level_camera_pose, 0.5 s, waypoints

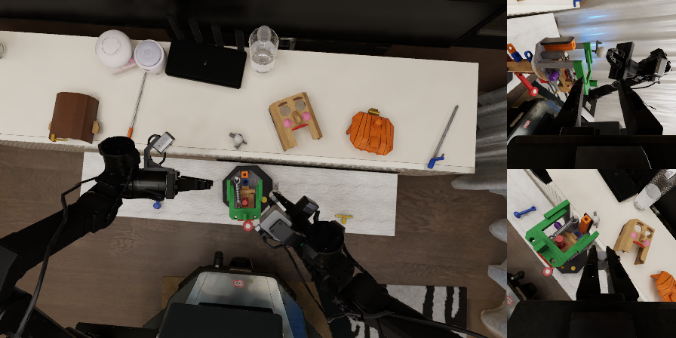R 40 651 -29, -50 56 67, 69 -21 69, 9. L -98 659 -2, 98 17 -4, 17 -98 -11, 44. Camera 870, -1 100 5, 100 1 0
R510663243450556567569479569009 L475665250598517496517402489044

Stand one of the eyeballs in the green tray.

R503659236442553562570493571000
